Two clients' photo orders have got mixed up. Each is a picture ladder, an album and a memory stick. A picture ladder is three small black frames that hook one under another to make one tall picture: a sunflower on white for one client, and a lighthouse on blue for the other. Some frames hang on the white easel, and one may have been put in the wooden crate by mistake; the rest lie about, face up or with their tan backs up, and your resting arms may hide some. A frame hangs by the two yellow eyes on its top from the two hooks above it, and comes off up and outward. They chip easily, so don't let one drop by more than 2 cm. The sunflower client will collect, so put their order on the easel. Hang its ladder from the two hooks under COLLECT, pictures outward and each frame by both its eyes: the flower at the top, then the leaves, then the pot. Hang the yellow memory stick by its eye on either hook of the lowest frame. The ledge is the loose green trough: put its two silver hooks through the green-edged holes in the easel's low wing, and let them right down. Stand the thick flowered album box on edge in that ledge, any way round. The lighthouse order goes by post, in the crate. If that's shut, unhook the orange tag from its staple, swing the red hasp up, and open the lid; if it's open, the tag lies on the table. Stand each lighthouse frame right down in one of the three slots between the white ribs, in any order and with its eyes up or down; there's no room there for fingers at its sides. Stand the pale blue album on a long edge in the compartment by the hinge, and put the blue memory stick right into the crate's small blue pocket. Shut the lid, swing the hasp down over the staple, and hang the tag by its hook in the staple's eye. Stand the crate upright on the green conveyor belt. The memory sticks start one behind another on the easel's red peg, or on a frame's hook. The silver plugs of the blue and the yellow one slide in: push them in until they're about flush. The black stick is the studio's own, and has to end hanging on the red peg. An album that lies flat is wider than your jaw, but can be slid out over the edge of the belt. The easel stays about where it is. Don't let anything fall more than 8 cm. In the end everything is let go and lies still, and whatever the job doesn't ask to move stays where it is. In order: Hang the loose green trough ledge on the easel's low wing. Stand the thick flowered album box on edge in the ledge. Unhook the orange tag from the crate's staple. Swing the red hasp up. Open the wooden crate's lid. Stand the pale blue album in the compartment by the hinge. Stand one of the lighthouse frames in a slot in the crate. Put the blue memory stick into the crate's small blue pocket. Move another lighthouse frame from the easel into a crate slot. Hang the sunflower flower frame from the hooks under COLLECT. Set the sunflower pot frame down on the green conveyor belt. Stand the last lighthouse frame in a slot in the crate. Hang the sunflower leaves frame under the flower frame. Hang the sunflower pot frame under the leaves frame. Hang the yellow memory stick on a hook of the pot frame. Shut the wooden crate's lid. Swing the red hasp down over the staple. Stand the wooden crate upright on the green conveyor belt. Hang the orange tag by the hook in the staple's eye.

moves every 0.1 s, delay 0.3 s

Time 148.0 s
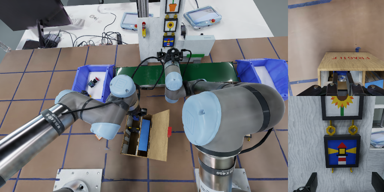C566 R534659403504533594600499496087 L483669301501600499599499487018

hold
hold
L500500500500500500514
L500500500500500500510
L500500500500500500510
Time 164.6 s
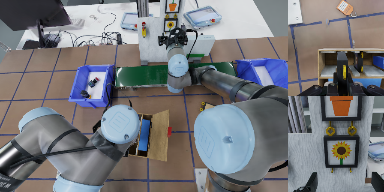C566 R534633406503532595600499497087 L479645268488599502514500599017

L500506499
L500504499
L500502499
hold
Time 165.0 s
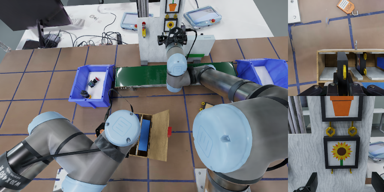C566 R534633407504532595600499496087 L479651268487599502514500599017

hold
hold
hold
L500504500
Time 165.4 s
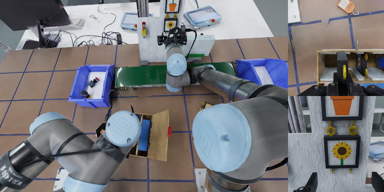C566 R534634407504532595600499496087 L479652268487599501514500599017

L501508500499500500490
L502510499
L503511499
L503511499
L503511500499500499490
L501512500499500497490
L499513501499500495490
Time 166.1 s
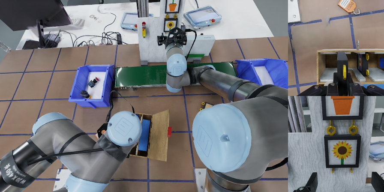C566 R534634407504532595600499496087 L479654268487599501514501599017

L497519501499500492490
L495523501498500489490
L495532501499500490490
L496540501499500491490
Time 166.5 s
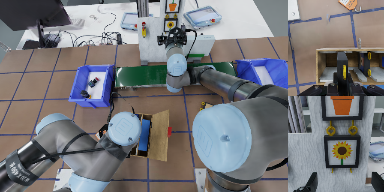C566 R534634407504532595600499496087 L479657267489599500514502599017

L497547501500500494490
L498552501500500497490
L499553501
L500552500
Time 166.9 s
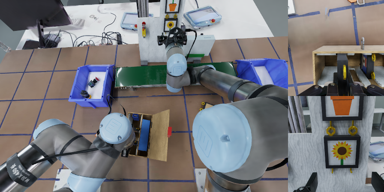C566 R534634407504532595600499496087 L478662267496600498514502599017

L500543500
L500534500
L500523500
L500514500
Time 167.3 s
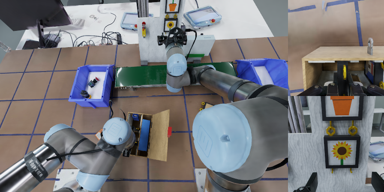C566 R534634407504532595600499496087 L478676268498600498514502599017

L500507500
L500503500
hold
hold
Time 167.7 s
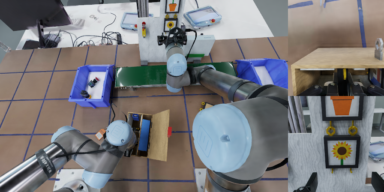C566 R534634407504532595600499496087 L478683268498600498514502599017

hold
hold
L500500501500500500514
L500499500500500500510
